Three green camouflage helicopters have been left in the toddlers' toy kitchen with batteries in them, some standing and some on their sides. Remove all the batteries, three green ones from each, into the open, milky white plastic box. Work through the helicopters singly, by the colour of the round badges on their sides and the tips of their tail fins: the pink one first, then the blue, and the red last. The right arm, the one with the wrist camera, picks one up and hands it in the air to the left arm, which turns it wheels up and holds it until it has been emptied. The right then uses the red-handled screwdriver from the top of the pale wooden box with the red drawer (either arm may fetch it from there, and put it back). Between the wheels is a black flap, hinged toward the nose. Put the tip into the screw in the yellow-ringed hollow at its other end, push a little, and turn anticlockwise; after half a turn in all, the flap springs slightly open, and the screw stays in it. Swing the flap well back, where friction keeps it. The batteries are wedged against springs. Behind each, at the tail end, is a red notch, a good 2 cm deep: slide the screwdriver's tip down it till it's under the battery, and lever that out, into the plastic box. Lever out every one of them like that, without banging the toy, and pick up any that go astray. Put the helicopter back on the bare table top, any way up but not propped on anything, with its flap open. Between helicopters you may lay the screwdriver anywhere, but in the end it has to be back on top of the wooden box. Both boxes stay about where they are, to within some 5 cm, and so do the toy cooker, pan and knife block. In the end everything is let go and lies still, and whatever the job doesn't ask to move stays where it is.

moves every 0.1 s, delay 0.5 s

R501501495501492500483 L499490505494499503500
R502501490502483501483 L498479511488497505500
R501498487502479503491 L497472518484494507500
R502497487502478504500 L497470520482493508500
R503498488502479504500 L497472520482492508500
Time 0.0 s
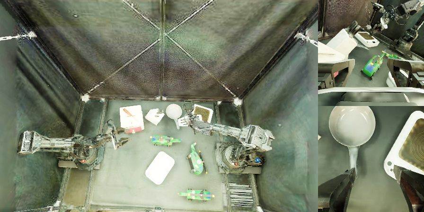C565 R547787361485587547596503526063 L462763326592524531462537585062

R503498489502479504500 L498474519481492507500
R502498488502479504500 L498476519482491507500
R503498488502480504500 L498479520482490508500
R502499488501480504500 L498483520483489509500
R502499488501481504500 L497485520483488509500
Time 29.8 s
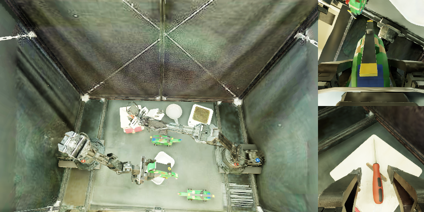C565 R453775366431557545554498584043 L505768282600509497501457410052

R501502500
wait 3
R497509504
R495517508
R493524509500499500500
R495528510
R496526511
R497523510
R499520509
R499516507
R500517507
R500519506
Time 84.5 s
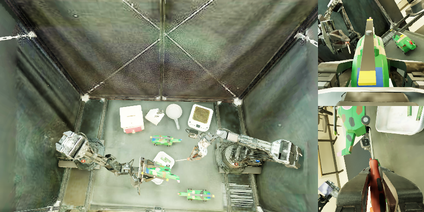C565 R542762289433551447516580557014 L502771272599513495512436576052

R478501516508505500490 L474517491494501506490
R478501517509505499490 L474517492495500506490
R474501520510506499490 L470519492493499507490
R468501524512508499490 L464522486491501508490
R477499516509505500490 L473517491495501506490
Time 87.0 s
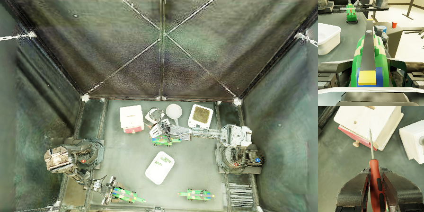C565 R487774341437573529565528570014 L453796241588538474528501596052

R476487513509504501490 L498509505504501500490
R472486517511505501490 L498506506504501500490
R467487521512507500490 L498506506504501500490
R476486513509504501490 L498506506503500500490
R476486512509505502490 L498506506503500500490
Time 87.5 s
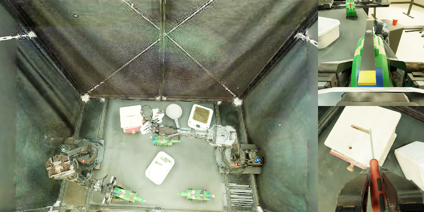C565 R475777353445569546574515566014 L452802241588539474528501596052

R474487514510505502490 L498505506503500501490
R474487514510505501490 L499505506
R480490510508503502490 L499504505
R485492504506501503490 L499504504
R489492501505500503490 L499503504
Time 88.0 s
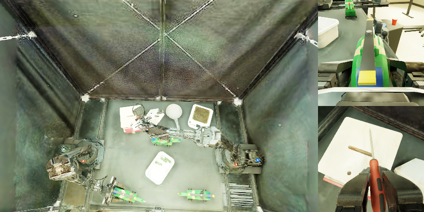C565 R464780363452565559580505560014 L452802241588538473529500596052

R491489499504501503490 L499504505
R493487497503500503490 L499503504
R495488496503499503490 L499503504
R495490495502499503490 L499503503
R496494496502499503490 L499503504
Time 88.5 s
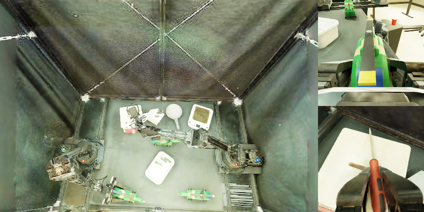C565 R457785370458560568584497554014 L451803241588538473529499596052

R497496495 L499503503
R497497494 L500502503
R498496494 L500502503
R499497495 L500502503
R499497493 L500502502
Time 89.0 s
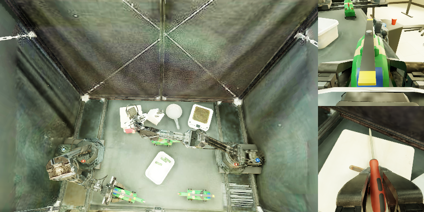C565 R456786371458557570585497553014 L451803241588538473530499595052

R500497494 L500502503
R499496495 L500502502
R499496494 L500502502
R500496495 L500502502
R499496494 L500502502
